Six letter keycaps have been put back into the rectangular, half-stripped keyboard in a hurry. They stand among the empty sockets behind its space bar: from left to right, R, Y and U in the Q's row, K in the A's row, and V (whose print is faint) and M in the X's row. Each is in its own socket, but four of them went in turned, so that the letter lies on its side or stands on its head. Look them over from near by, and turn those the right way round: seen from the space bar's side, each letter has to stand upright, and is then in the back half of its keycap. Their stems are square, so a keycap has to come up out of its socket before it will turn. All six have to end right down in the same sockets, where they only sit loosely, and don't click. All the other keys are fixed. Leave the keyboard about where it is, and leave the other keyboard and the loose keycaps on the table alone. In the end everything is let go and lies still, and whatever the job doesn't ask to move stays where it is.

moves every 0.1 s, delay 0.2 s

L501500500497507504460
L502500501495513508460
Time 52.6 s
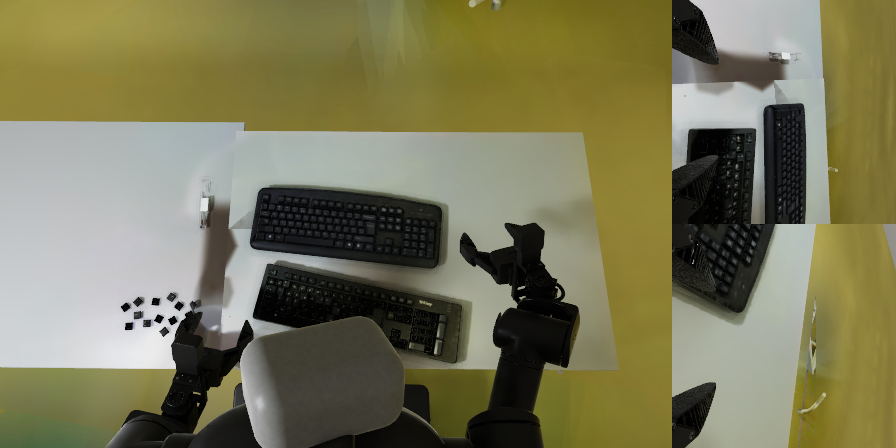C570 R577795355480560578597502524092e562753226 L438791306517558580598498481090e412721175

L503496505496515510460
L506497505495516510460e462507527
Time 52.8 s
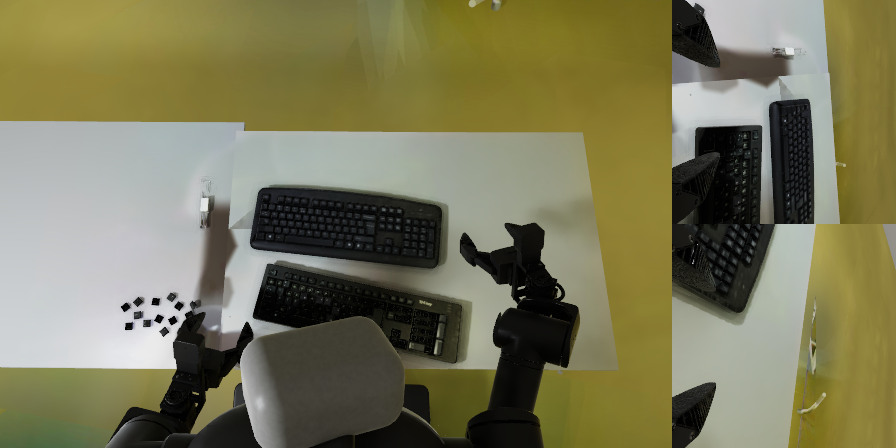C570 R577795355480560578597502524092e562753226 L439792305521562576596503471062e407722178

L509498506495516510472e462510533
L511498508495517510482
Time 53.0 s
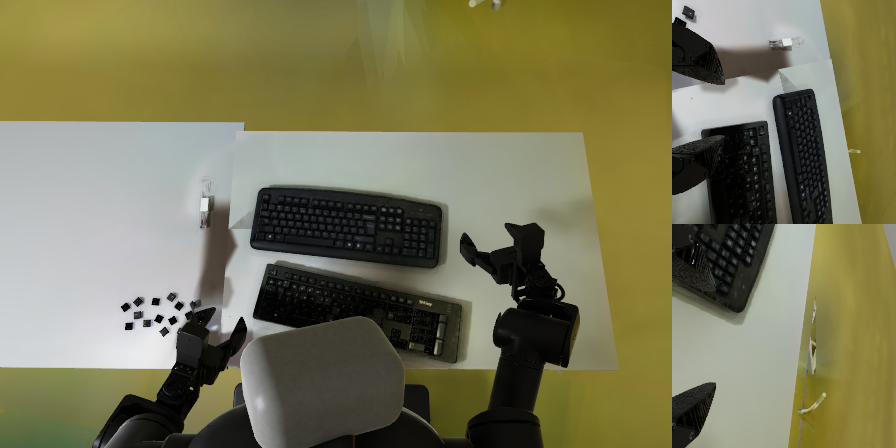C570 R577795355480560578597502524092e562753226 L440792306524567570592508461040e399724184

L515501507495517509493
L515500508496516509500
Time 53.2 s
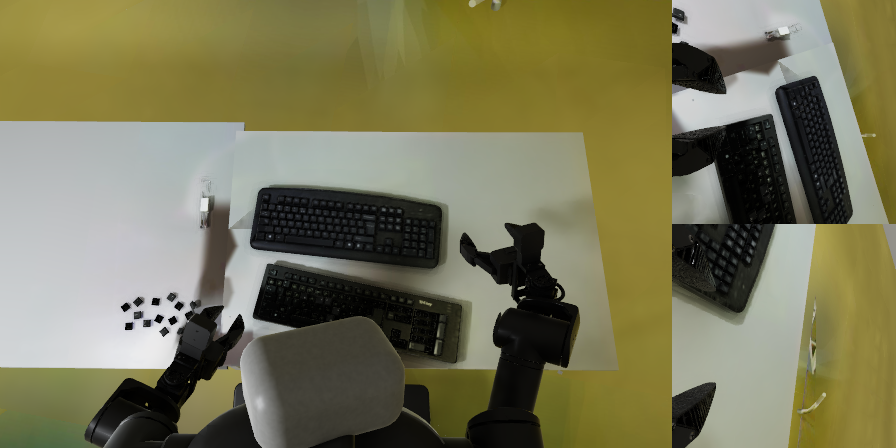C570 R577795355480560578597502524092e562753226 L441793306527571565587511452029e394726190

L517503507495516509500
L518504509495516509500
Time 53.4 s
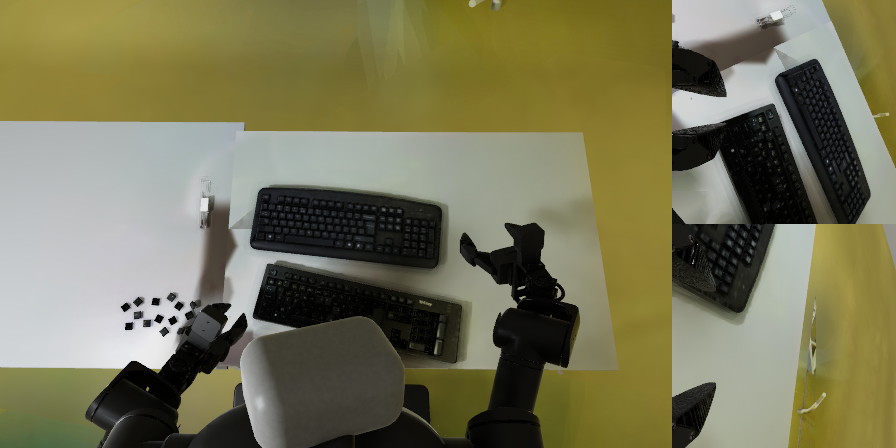C570 R577795355480560578597502524092e562753226 L444793307529575559580515442028e389728199

L520506509495517509500
L520508509495517510500
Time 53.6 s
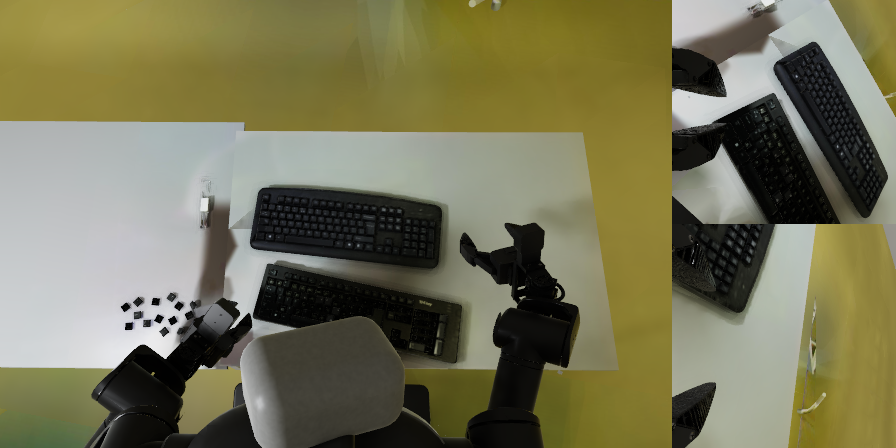C570 R577795355480560578597502524092e562753226 L448795309530581551570517431028e384732213

L519510508495517510500
L520510508495517509500
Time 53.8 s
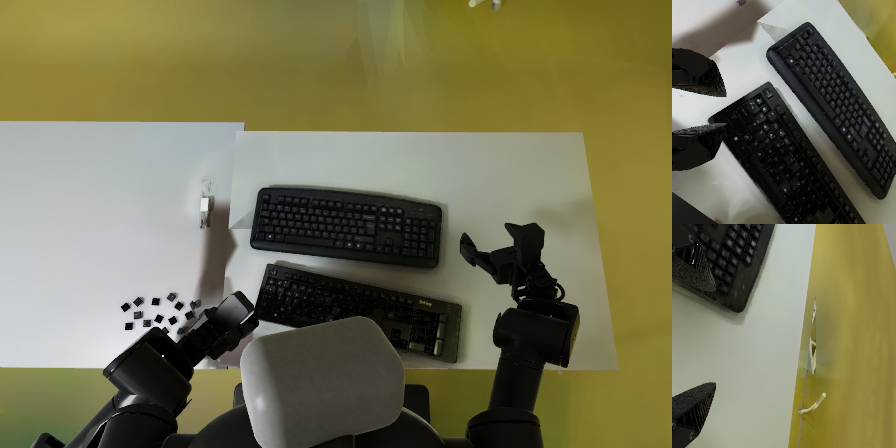C570 R577795355480560578597502524092e562753226 L451797309530584545563519424028e382733223

L519512507495516510500
L518513507494516510500
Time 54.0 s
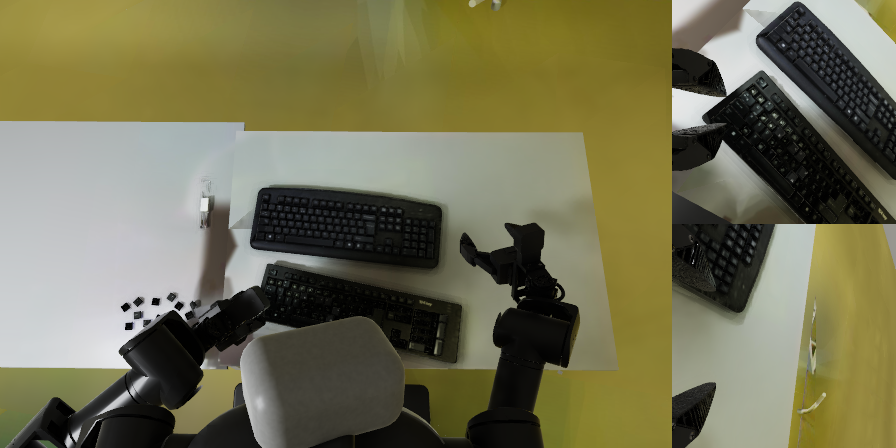C570 R577795355480560578597502524092e562753226 L456799311529589537549519415028e382734238

L518514507494516510500
L517515508495516510500
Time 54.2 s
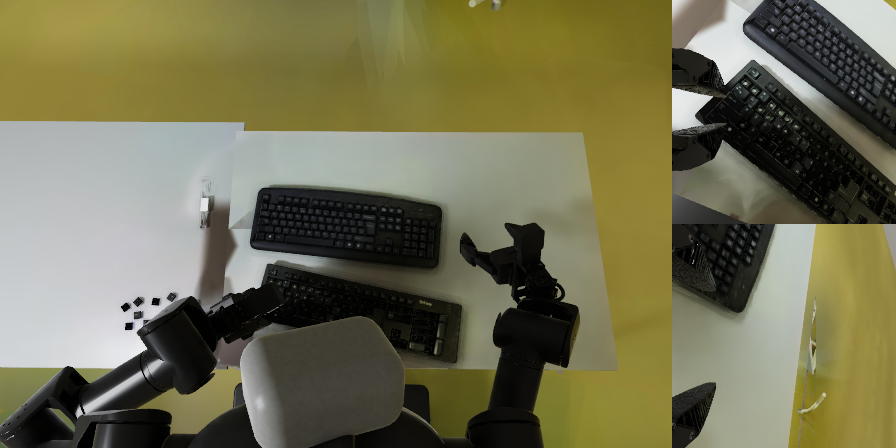C570 R577795355480560578597502524092e562753226 L459802312526592529538518409028e384734251

L517515507495517510500
L513514507495516510500
